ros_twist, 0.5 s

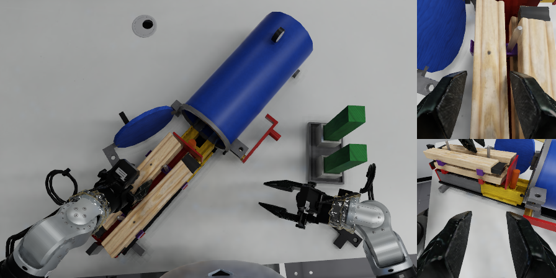R 178 -98 136, 30 90 -31, 94 -33 -4, 34. L 224 138 128, 50 -44 -75, -67 -74 -1, 42. Camera 123 12 839, 23 -1 -97, -4 -100 0

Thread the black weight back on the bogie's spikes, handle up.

right_twist: {linear: {x: -0.030, y: -0.082, z: -0.056}, angular: {x: -0.30, y: 0.16, z: -0.19}}
right_gripper: {position: 0.034}
left_twist: {linear: {x: -0.041, y: 0.070, z: 0.069}, angular: {x: -0.13, y: -0.03, z: 0.04}}
left_gripper: {position: 0.042}
